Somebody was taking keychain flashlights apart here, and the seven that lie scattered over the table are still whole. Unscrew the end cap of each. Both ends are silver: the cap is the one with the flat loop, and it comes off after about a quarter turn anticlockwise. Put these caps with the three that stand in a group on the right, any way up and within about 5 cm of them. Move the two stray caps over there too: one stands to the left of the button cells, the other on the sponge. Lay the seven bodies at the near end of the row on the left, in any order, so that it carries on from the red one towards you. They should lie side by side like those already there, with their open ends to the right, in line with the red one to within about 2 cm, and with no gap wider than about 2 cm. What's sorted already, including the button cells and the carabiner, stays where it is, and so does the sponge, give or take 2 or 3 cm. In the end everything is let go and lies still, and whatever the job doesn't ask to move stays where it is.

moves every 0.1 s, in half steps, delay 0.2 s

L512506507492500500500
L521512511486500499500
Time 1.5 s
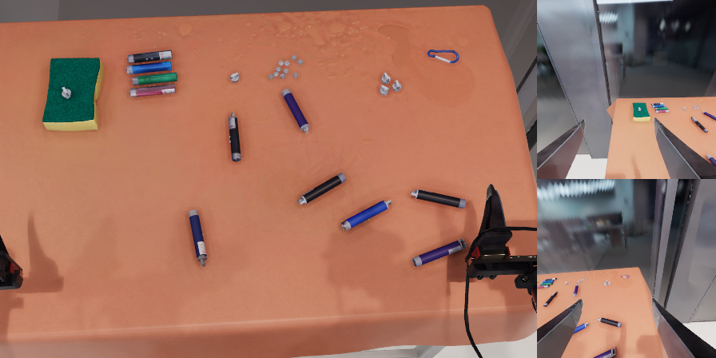C565 R569666326494514599599509505082 L418661320493503600600502507082

L545522527470498498500
L564528540458494496500
L589540553444492493500
L599546560436490492500
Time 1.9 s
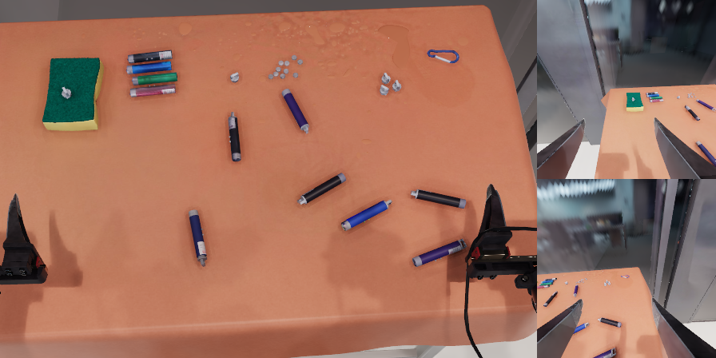C565 R569666326494514599599509505082 L426667323496520598600503503082

L607558562428490492460
L609566558424490492460
L611570554422490492460
L613572551420494491476
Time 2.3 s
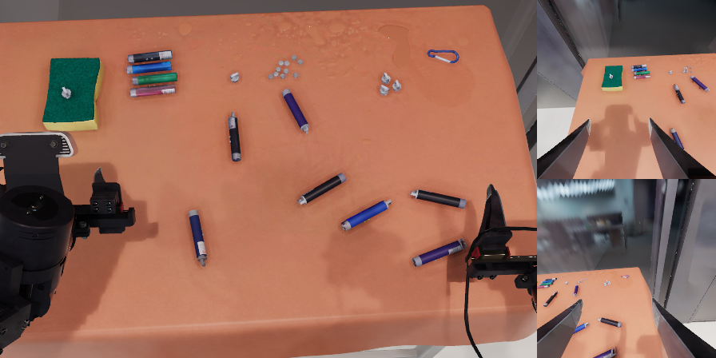C565 R569666326494514599599509505082 L446676334495560580600503504060

L610570546420494491489
L606566540420496493500
L588556529430496496500
L573550520436496498500
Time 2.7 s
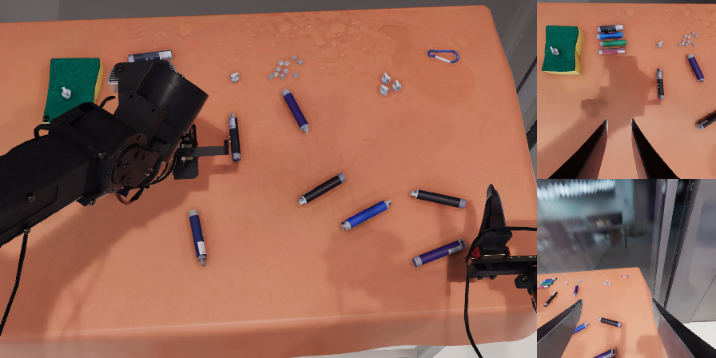C565 R569666326494514599599509505082 L470688347497591542600501506027

L553536513450496501500
L540526506458496502500
L518512497472498502500
L506506492480498501500
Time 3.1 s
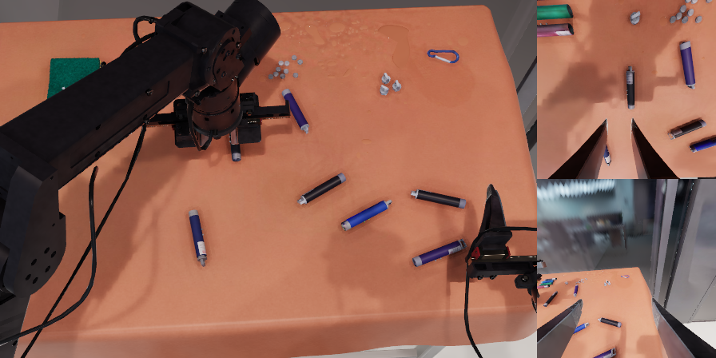C565 R569666326494514599599509505082 L486697354499600509600500507027

L496498492490498501500
L494496494494498502500
L492496494
L492496494
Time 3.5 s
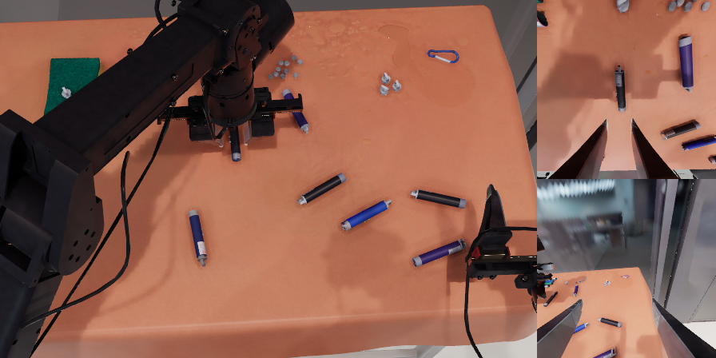C565 R569666326494514599599509505082 L488699354499600499600501508027

L492496494
L492496494
L492496494
L492496494
L492496494
L496496496
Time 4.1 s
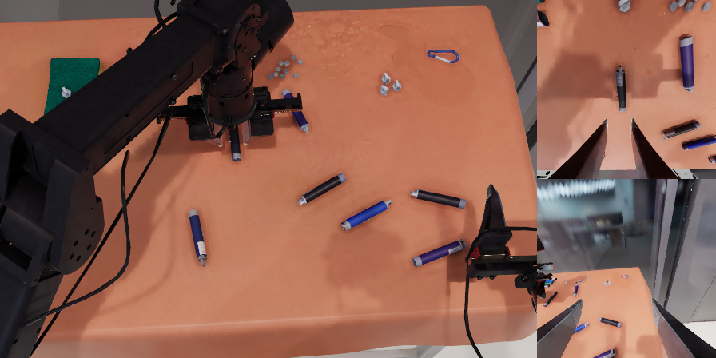C565 R569666326494514599599509505082 L488699354499600499600501508027

L498498498
hold
hold
L504506508
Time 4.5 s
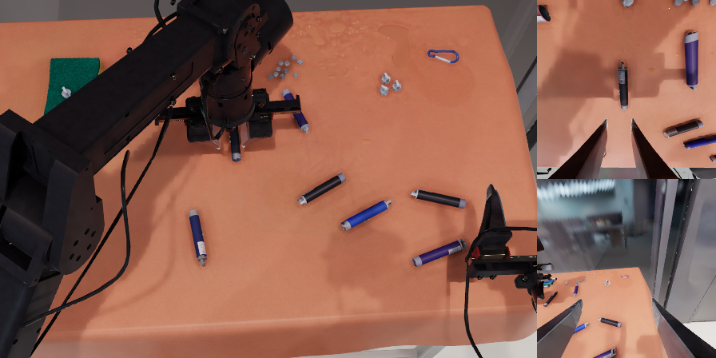C565 R569666326494514599599509505082 L488699353498600497600502508027

L507514516500496500500
L505532512
L502548504
L502548504
L502544504
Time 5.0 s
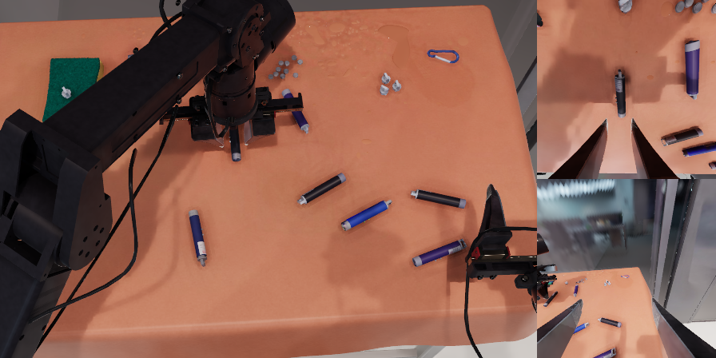C565 R569666326494514599599509505082 L488702355498600497600502510027

L502530504
L502520504
L502510502502500500473
L502510504502500500473
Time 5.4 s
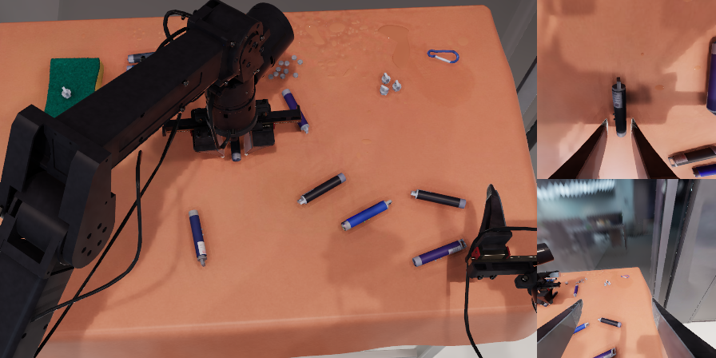C565 R569666326494514599599509505082 L488709356498600497599502510027

L492508502502500504486
L494508500500500504489
R492500504498496504500 L494498500500500504489
R482502507495494510500 L492488500500500504489
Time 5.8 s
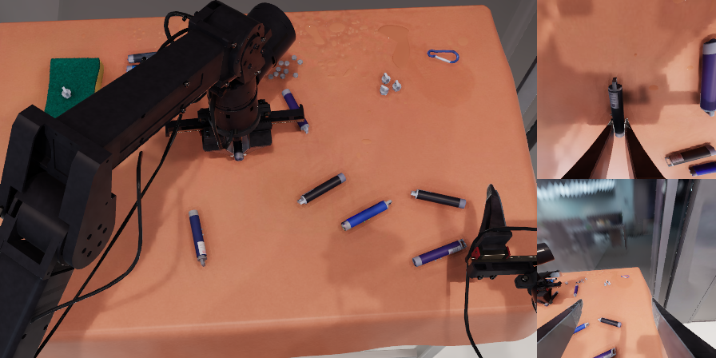C565 R569666326494514599599509505082 L490709356500600498600500510012

R451502517484484527500 L492468500500506502490
R426498526478476541500 L494452502500514498490
R398492538467470556460 L492454500501542490490
R377490545458468568460 L490460497499566482490
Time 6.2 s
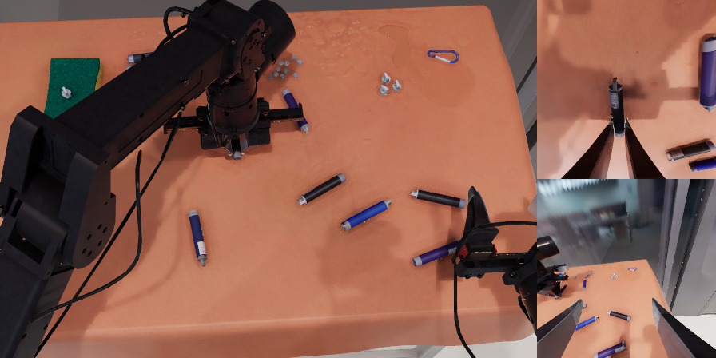C565 R563671328485524596598519511082 L489706355499600497600501508012

R367492548448470569460 L488468495502594472490
R367494547442472567470 L488472495506612466490
R367498547434474562482 L492470498514622459490
R367502545429474558493 L492470498520624457490
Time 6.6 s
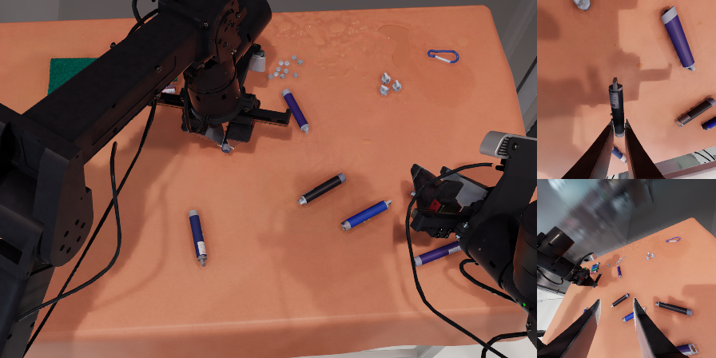C565 R541673335455542579581557515032 L485700355509599493594489467012

R376502539427478548500 L494470496529622454490
R384506531428480540500 L494470496533620452490
R400510526436486528500 L496470496535610454490
R415512521445488521500 L498470496537600456490
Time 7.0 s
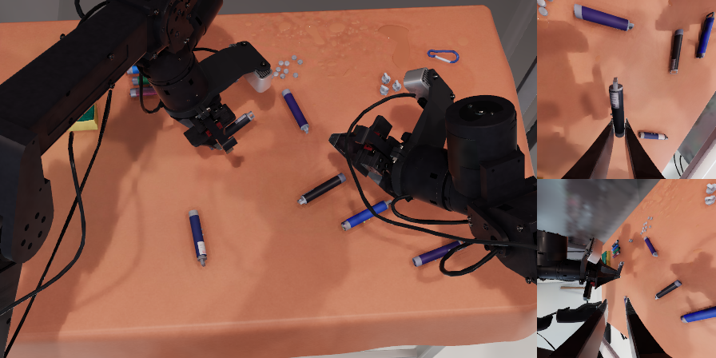C565 R517675343430552549556582493020 L482697354529595488544476413012

R429514518461492512500 L500474496532580464490
R439516515473494509500 L502476496528564468490
R457514510486496505500 L504482494519542477490
R471508508494498504500 L506486494513526483490
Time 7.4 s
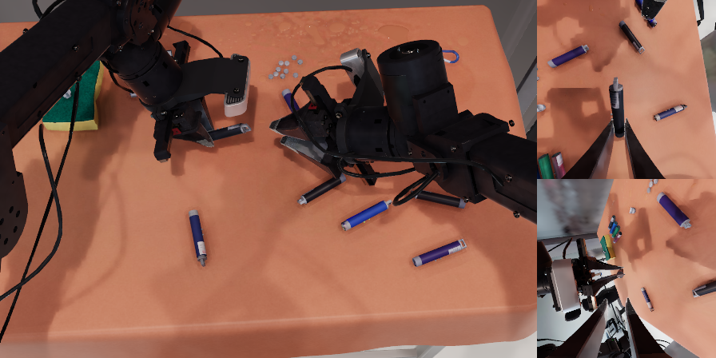C565 R501679348421555527548583470020 L480694355544589484486489402012

R484498507 L506488498507514488490
R490492507 L508488500504506492490
R496490506 L508490498502504494490
R498492506 L508490498
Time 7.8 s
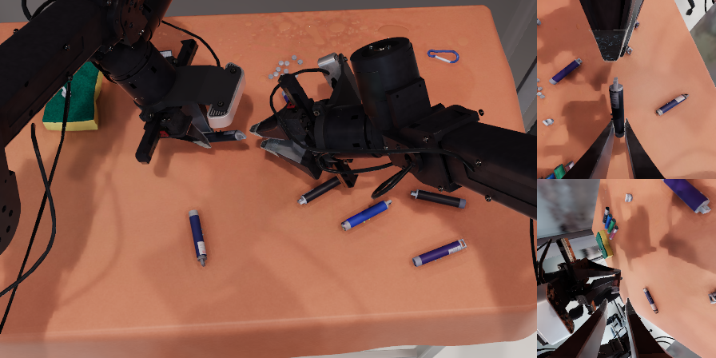C565 R496682348420556523547581466020 L480693354548586483471497404012

R498492506 L506490498
R498492506 L506490498
R498492506 L506490500
R498492504 L506490498
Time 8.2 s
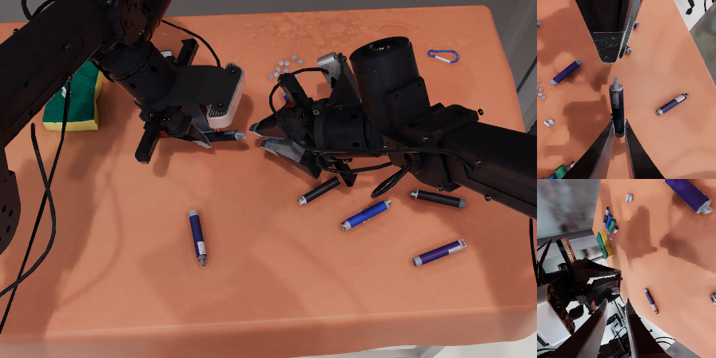C565 R496681348420556523547582466020 L480693354548586483471497404012

R498492504 L506490498
R498494502 L506490498
R498496502 L506490498
L506490498
R500496502 L506490498
L506492498
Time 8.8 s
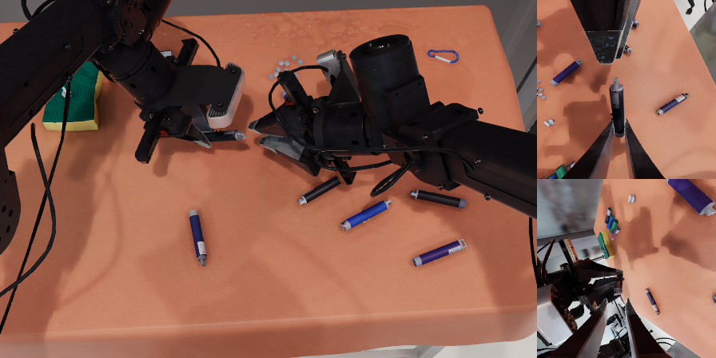C565 R496681349420555523547582467020 L480693354548586483470498404012

L504494500
hold
hold
hold
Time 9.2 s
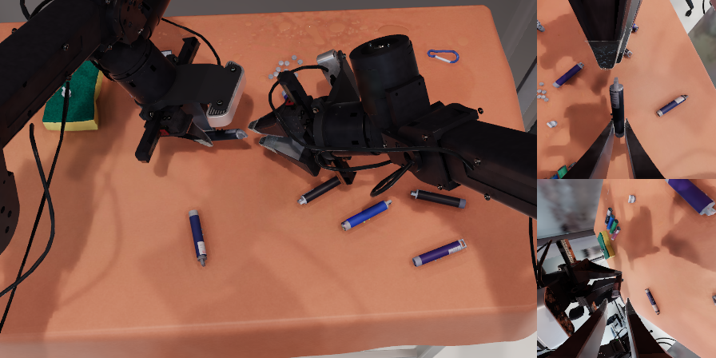C565 R496681349420555523547582467020 L481692354549585483470498405012

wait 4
R500500498492506502500
R500500498484510505500
R500498500463524510500
R498498500445536517500
R498496500423552524500
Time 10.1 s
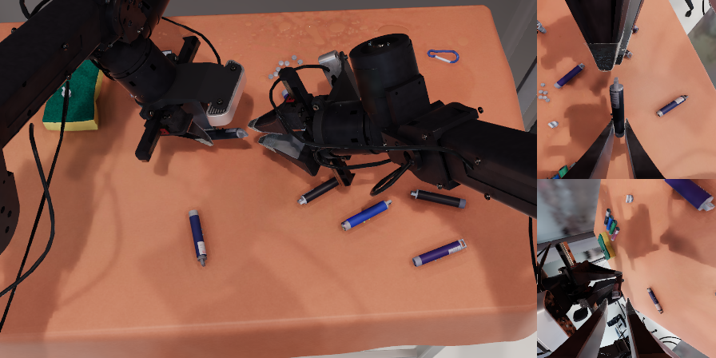C565 R496681349420555523543580459020 L481691354549585483470499405012

R498494500408562529500 L500502498
R498494502402566530500 L500502498
R498496502400566530500 L500500500
R496498502414556525500
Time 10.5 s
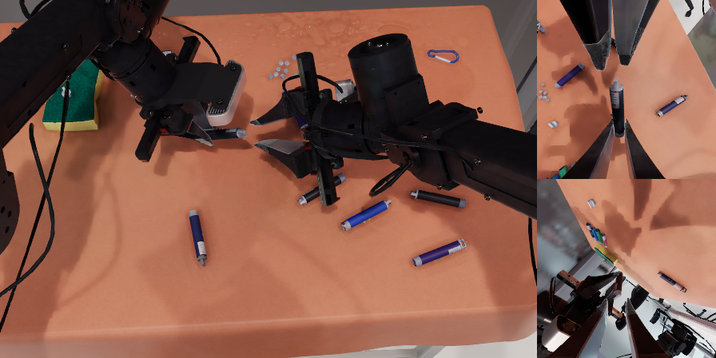C565 R495680349419555523514555417020 L481691354549585483470499405012

R492500504429548522500 L500500500
R488506505453532513500
R484512507469522508500
R484514507486512503500
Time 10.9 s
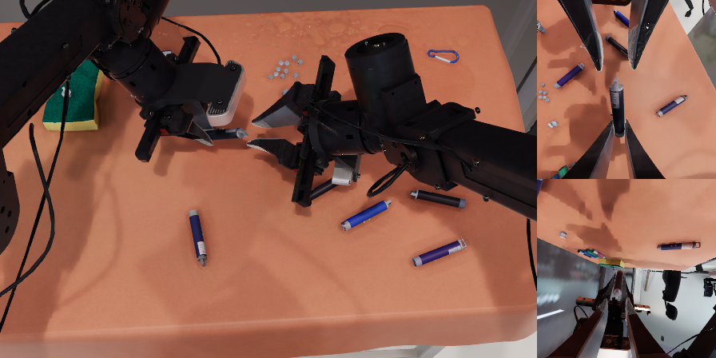C565 R494679349419554523479509403020 L481691354549585483470499405012

R486512507494506502500 L502500500
R492506506
R496504504
R498504504500502500479
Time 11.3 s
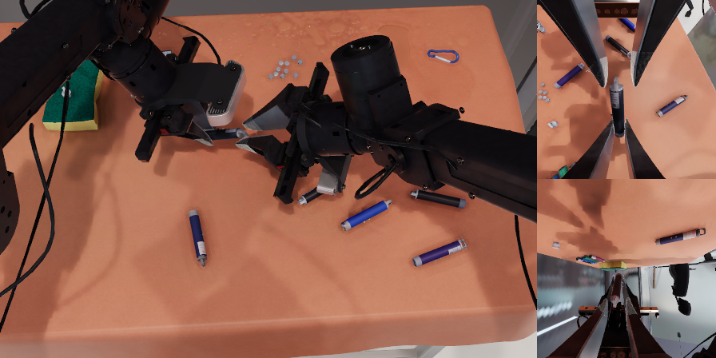C565 R491681349419554523472499404020 L481691354549585483470499405012

R498504504500502500479
R500504502500502500492
hold
R500504498514490495500
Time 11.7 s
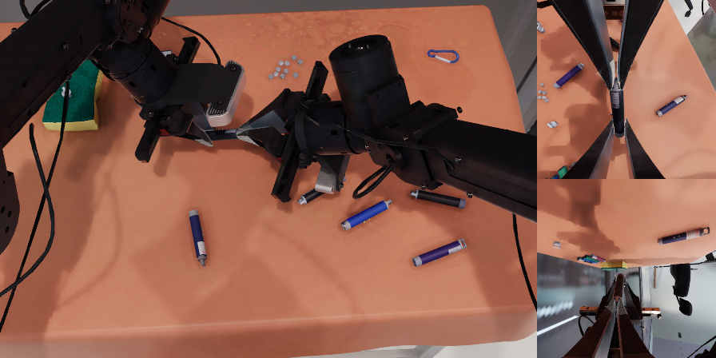C565 R491681350419554524471500404002 L481691354549585483470498405012

R500504498529480490500
R500504496561460479498
R500504494588442473498
R500504494604432468498
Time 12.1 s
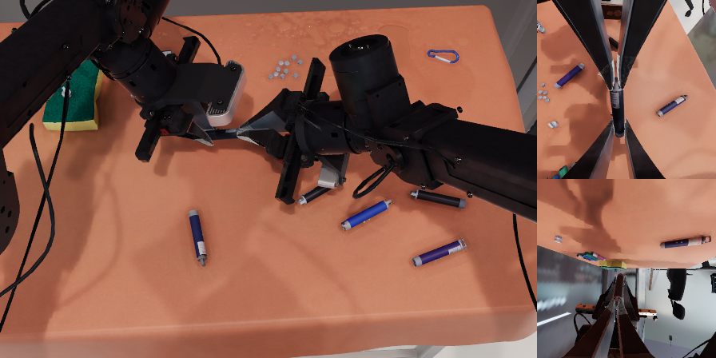C565 R491681350419554524479512403002 L481691354549585483470499405012

R502504494610428466498
R504504494612428464498
R504502496612428464498 L500500498
R504502498614428466498
